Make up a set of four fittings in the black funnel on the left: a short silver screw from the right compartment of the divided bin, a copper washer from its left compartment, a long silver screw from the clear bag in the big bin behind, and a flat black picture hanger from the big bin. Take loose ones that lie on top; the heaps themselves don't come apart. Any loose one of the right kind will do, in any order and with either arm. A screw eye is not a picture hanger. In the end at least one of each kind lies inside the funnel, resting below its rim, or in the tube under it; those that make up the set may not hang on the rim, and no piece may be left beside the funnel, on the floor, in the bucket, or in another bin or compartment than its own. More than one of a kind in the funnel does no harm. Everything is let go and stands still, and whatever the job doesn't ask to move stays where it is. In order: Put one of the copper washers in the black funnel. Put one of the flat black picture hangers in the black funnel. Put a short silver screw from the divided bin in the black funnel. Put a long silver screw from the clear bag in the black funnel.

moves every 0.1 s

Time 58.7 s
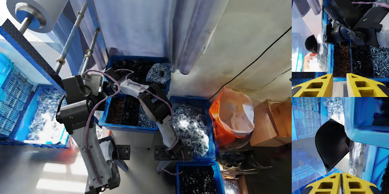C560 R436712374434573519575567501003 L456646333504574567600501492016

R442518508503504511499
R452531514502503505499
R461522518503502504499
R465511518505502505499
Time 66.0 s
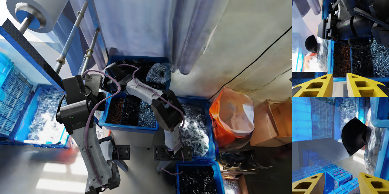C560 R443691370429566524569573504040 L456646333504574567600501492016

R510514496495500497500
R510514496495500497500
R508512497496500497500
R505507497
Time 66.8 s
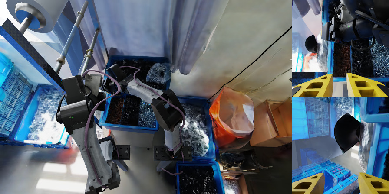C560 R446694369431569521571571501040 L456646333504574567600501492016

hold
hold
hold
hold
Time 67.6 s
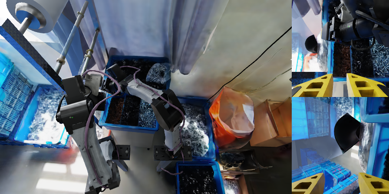C560 R446694369431569521571571501040 L456646333504574567600501492016

hold
hold
hold
hold
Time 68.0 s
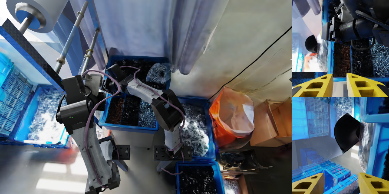C560 R446694369431569521571571501040 L456646333504574567600501492016

done
